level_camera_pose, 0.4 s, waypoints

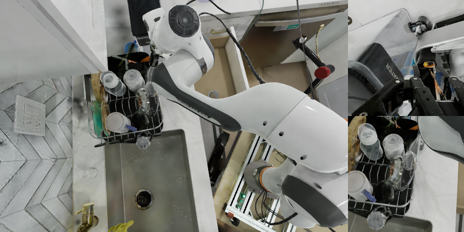R -82 604 390, -31 88 35, -30 26 -92, 30. Camera 1070, 0 98 21, 100 0 0
R479651348469588535470526408030

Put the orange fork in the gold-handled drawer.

R476662349469588535471526408030
